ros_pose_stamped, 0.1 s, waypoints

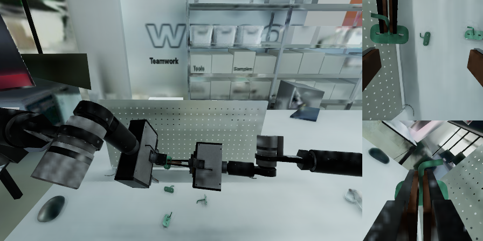R 582 19 233, 23 97 -7, 70 -12 70, 3. L 527 60 256, 52 -24 -82, -83 10 -55, 66. Base. Camera 121 -2 606, 90 -2 -43, -2 -100 1
right_pose: {position: {x: 0.5819, y: 0.0187, z: 0.2332}, orientation: {x: -0.358, y: -0.636, z: -0.657, w: 0.188}}
right_gripper: {position: 0.0027}
left_pose: {position: {x: 0.5267, y: 0.0595, z: 0.2562}, orientation: {x: -0.614, y: 0.730, z: -0.272, w: 0.127}}
left_gripper: {position: 0.0661}
base: {forward: 0.0000, left: 0.0000, turn_left: 0.000}

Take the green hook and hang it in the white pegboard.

right_pose: {position: {x: 0.7211, y: 0.0153, z: 0.2885}, orientation: {x: -0.254, y: -0.676, z: -0.685, w: -0.098}}
right_gripper: {position: 0.0000}
left_pose: {position: {x: 0.5267, y: 0.0591, z: 0.2563}, orientation: {x: -0.615, y: 0.729, z: -0.272, w: 0.126}}
left_gripper: {position: 0.0648}
base: {forward: -0.0001, left: 0.0001, turn_left: 0.001}
